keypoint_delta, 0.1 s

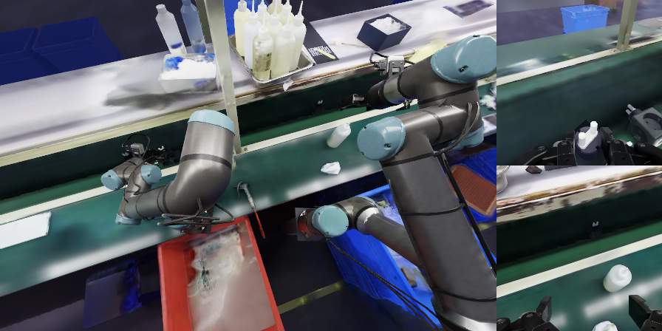R 381 449 429, 1 87 49, 100 -1 -2, 87. L -486 737 428, 11 61 78, 99 0 -14, 33. Camera 873, -2 91 41, 100 2 0

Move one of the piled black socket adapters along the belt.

L500491498468496508533496499
